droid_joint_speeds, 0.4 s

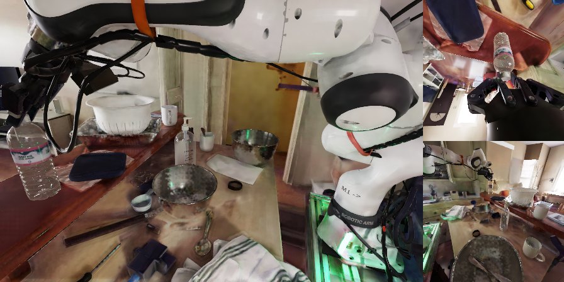R joints -104 -47 108 -75 56 128 -24, 725 417 376, 53 27 -80, -48 88 -2, 33. Camera 214 636 505, 35 -86 -38, -92 -39 4

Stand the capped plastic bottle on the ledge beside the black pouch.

[0.00, -0.01, 0.01, -0.03, 0.03, 0.03, -0.04, 1.00]
